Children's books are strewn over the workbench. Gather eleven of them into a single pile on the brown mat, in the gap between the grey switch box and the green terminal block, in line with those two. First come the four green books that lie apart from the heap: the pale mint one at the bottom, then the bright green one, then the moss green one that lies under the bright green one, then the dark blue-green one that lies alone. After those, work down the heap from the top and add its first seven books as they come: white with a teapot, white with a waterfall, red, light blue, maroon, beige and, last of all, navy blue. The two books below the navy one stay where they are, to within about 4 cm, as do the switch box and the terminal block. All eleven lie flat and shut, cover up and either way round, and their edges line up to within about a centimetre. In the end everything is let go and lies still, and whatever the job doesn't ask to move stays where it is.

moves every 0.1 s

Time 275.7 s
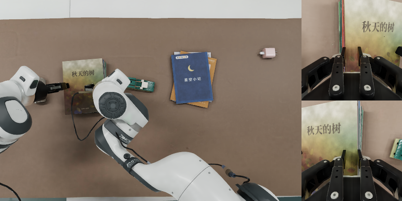C584 R448701290468589533595531508026e553621189 L411699288533590529593463508026e401582168

R464501492501499509500 L536501505500504495500
R464501492501499509500 L536500505501504495500
R464501492501499509500 L536499505501504495500
R464501492501499509500 L536499505501504495500
R464501492501499509500 L536499505501504495500
R464501492501499509500 L536499505501504495500
R464501492501499509500 L536499505501504495500
R464501492501499509500 L536499505501504495500
R464501492501499509500 L536499505501504495500
R475504495501501505500 L523500506501502500500
R485507499501502501500 L511501507501500505500
R496509503500504496500 L499502507500498509500
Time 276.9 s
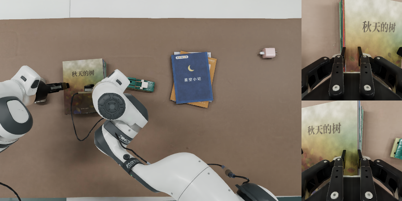C584 R448701290469589533595531508026e553621189 L411699288532590528593465507026e401582168

R508511507500505492500 L488502507500495512500
R509507508499504493500 L489498506501496509500
R508503510500503496500 L491494505501497505500
R511498510 L503488504502499498500
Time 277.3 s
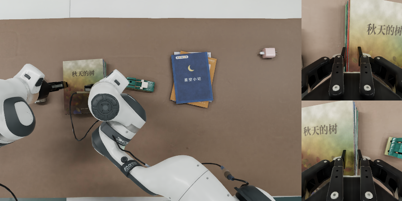C584 R451699290475591534597525505026e552621188 L409699289522593528596474510026e402582168

R516494509500501501500 L512482504503501494500
R529492507499500502500 L527478505503502489500
R540491506498499503500 L540477504504504485500
R550494504498498503500 L549480503504505486500
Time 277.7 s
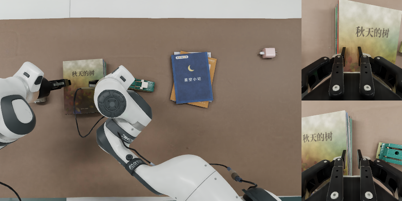C584 R457695294475590536597525503026e556617188 L416695291531590530593465510026e402582168

R554498501497497504500 L552484503504505487500
R546503496496496504500 L546488502503504490500
R544505494496496504500 L546491503502503493500
R543506494497497504500 L546493504502502495500
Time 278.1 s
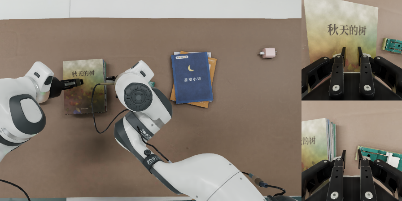C584 R472694296474590535596526504026e564607187 L429693291538587530591458506026e404582168

R543506496497497504500 L549494506502501496500
R545505497497497503500 L551496509502500496500
R546504498497497503500 L552498511502498497500
R546503498497498503500 L551500513502498497500
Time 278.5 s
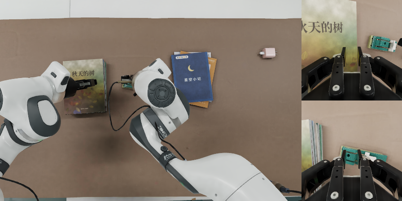C584 R486694297474591533596526504026e570601186 L444692291541586530590456504026e407583168

R546503499498498504500 L551501514502498498500
R546503499498498504500 L550501514
R546503499498497504500 L549501514
R546502500498498503500 L549502514
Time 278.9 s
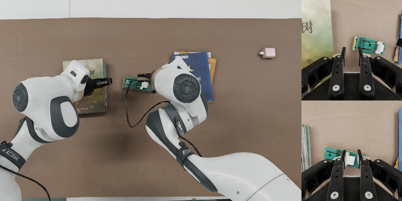C584 R501694298474591531596526504026e577596185 L459692292542586530589455504026e410584171

R546501501498498503500 L549502514
R545501501499498503500 L550502515501498500500
R545501501499498504500 L550502515
R545502501499498504500 L550501515
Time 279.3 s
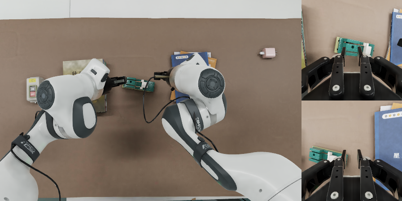C584 R516694300474592529596527504026e584593184 L474692293541586530589455505026e414587175

R545501502499498504500 L550501515
R545501503499498503500 L549502515
R544501503499498503500 L549502516
R544501503499498503500 L549502516
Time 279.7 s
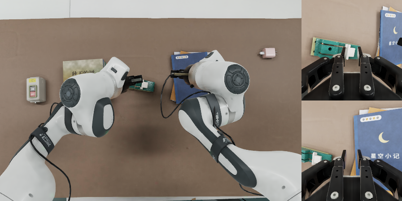C584 R530694302473592529596527504026e589590183 L489692295541586530589455505026e419590178

R543501502499498503500 L549502516502497500500
R544500501498498502500 L549502516502497501500
R543500501498498502500 L549503516501497502500
R542502501498499501500 L549505516501497504500
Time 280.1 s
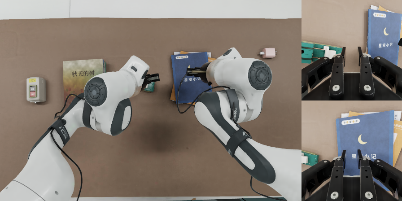C584 R543694303474592528596526504026e593589182 L501692296540586531590456506026e424593181

R542505501 L549508516500497506500
R537507501498499500500 L544509514499497507500
R536513501498499499500 L543514514498497509500
R533516501498499498500 L539517514498497510500
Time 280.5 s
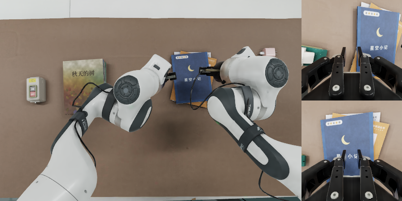C584 R557695304476593527597524503026e596588182 L516695298532590531593463510026e434600184

R527516501 L533517514499497509500
R523519502498499498500 L527518514499497509500
R518520504499499497500 L521519513499497509500
R515521505499499497500 L516517511499497508500
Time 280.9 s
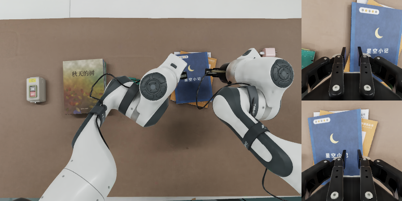C584 R563699303479594526598521502026e597588182 L524700299524593529595472513026e442608187

R512520506 L513514510500498507500
R508521508500499498500 L510512509500498506500
R506521509 L506511507500498506500
R504520510501500498500 L504510506500498506500
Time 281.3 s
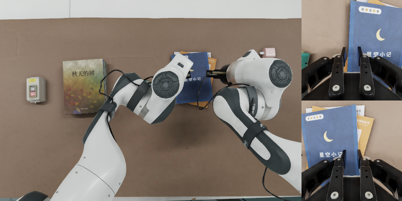C584 R565701302481595525598520502026e597588183 L526703300519594529596477514026e446613188

R503520510 L503510505500499506500
R503518511501500498500 L503508505500499505500
R502517510 L503507504500499504500
R501517511501501498500 L503507504500499504500
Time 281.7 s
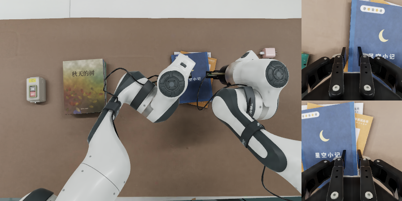C584 R566705302482595524598518503026e597589184 L526706301514595528597481515026e448616189

R500514511 L502506504500499503500
R500512511 L502504503
R500511511 L502502503
R500510512 L502501503
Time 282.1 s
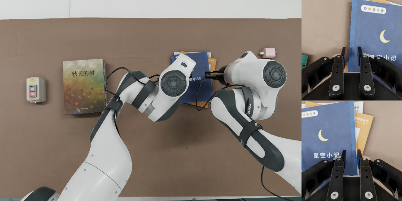C584 R566706302483596524599517502026e597590185 L526707301513595528597482516026e448617190

R501510512 L502501502
R500509511 L502501502
R499506509 L502501502
R499503507 L501501502
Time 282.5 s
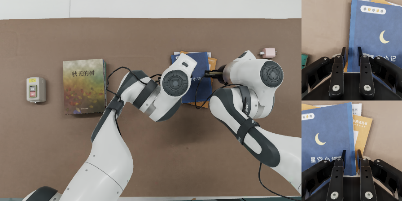C584 R566708304484595525599517502026e596591187 L527707301512595528597483516026e449618190

R499500504
R499498501
R500497499
R500498498
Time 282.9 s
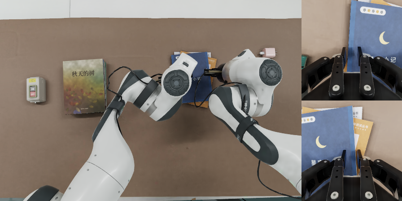C584 R566708306483595526599517501026e596592188 L527707302512595529597483516026e449619190

R501499497
R501499497
R501499497
R501499497
R500499497
R500499497
R500499497
R500499497
R500499497
R500499497
R500499497
R500499497
R500499497
R500498497
R500498498
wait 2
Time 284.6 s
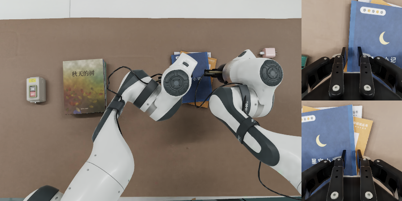C584 R566708305483595525599517502026e596591187 L527707302512595529597483516026e449619190

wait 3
R500502500 L500501498
R500504500 L500503498
R500505500 L500504498
R500506501 L500506498
R500506502 L501506498
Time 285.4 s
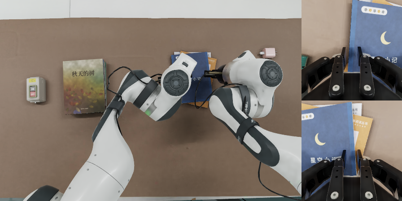C584 R566709304484596525599517501026e596591187 L526708302511595528597484516026e449619190

R500507503 L501507499
R499508504 L502507499
R499509504 L502508500
R499509505 L503508501
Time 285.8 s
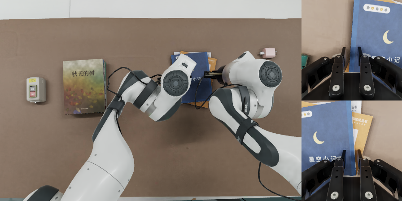C584 R566709303484596524599516501026e596591187 L526709301511595528597484517026e449619190

R499510506 L503508501
R499510507 L504509502
R498511508 L504509502
R496511509 L507509503
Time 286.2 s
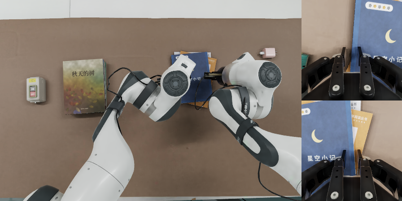C584 R566710302484596523599516501026e596591187 L525710300510596527597485517026e449619190

R494511509503500501500 L509508504
R492511510503500501500 L512508505
R490511509503500501500 L514509505
R488512509503500502500 L516509505502500498500
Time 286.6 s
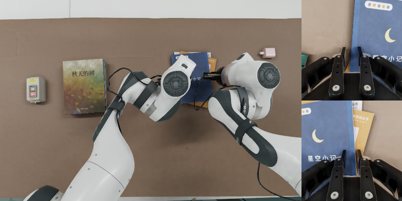C584 R566711302484596524599516502026e596591187 L526710300511596527597485516026e450619190

R488513508502500502500 L517510506502500498500
R487513508502500502500 L517510507502500498500
R486513508502500502500 L517510507502500498500
R485513508502500503500 L517510507502500498500
